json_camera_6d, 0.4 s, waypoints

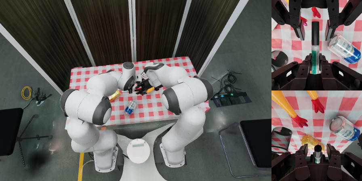R 14 -3 1276, -70 40 59, 10 87 -48, 42. L -44 1 1267, 0 48 88, 11 87 -48, 14. Camera 1254, -2 -48 -88
{"right": {"position": [0.014, -0.003, 1.276], "rotation": [0.708, 0.273, 0.651, 0.102, 0.873, -0.477], "gripper": 0.042}, "left": {"position": [-0.044, 0.001, 1.267], "rotation": [0.994, -0.099, 0.051, 0.111, 0.870, -0.480], "gripper": 0.014}}

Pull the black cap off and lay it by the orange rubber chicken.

{"right": {"position": [0.022, -0.006, 1.269], "rotation": [0.706, 0.273, 0.654, 0.104, 0.873, -0.477], "gripper": 0.000}, "left": {"position": [-0.044, 0.001, 1.267], "rotation": [0.994, -0.099, 0.051, 0.111, 0.871, -0.479], "gripper": 0.000}}
